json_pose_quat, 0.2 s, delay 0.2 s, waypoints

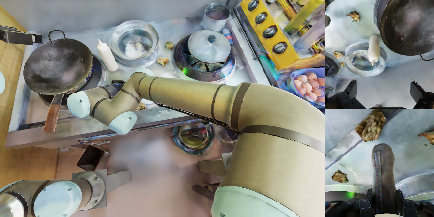R 433 101 155, 56 -43 -71, 60 80 -1, 41. L 498 380 427, 60 -30 -74, 45 89 0, 88. Camera 74 12 774, 35 -5 -94, -13 -99 0
{"right": {"position": [0.433, 0.101, 0.155], "rotation": [0.358, 0.294, 0.877, -0.124], "gripper": 0.041}, "left": {"position": [0.498, 0.380, 0.427], "rotation": [0.349, 0.218, 0.907, -0.084], "gripper": 0.088}}

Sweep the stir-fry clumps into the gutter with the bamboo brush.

{"right": {"position": [0.434, 0.102, 0.158], "rotation": [0.359, 0.295, 0.877, -0.123], "gripper": 0.001}, "left": {"position": [0.499, 0.381, 0.428]}}
